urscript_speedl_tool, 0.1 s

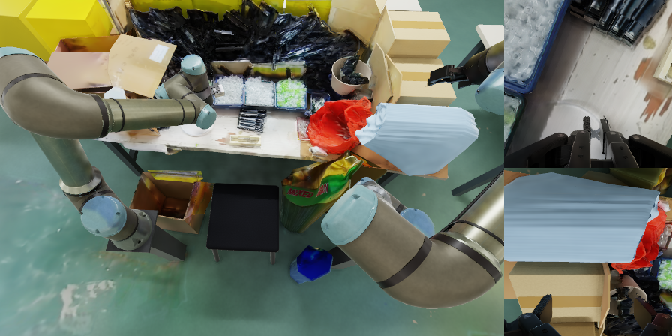R 554 548 542, 0 88 48, -100 -3 4, 88. L -194 903 696, 3 100 5, 35 4 -93, 13. Camera 972, -1 90 44, 100 1 0

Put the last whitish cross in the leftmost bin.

speedl(in_tool([0.000, 0.000, 0.000, 0.00, 0.00, 0.00]), a=5) # right
rq_move(0) # right
speedl(in_tool([0.028, -0.133, -0.151, 0.18, 0.26, -0.65]), a=5) # left
rq_move(255) # left
